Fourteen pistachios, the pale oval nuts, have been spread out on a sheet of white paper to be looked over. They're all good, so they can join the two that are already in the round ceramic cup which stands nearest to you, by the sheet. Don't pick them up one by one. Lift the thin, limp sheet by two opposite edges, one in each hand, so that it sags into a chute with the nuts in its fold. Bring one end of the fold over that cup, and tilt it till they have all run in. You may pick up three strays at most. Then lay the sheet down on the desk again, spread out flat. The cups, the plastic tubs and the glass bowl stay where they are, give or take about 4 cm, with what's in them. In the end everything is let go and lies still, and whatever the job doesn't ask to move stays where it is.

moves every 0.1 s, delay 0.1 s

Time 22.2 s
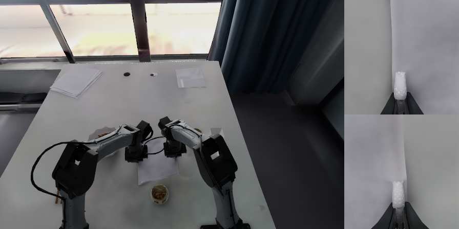C551 R503713351502600499599498513008 L458714345498600499599502513008

hold
hold
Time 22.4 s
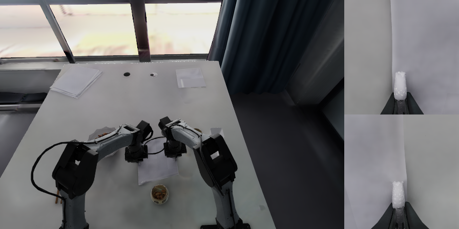C551 R503713351501600499599499513008 L458714345498600499599502513008

hold
hold
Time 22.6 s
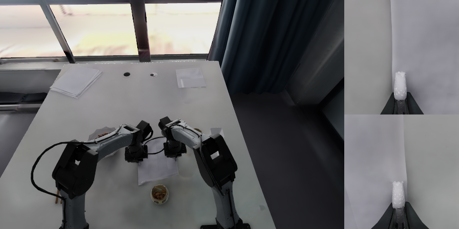C551 R503713351501600499599499513008 L458714345498600499599502513008

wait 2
R500500500500500499521 L500499501500499500520
R500500500500500499521 L500499501500500500520
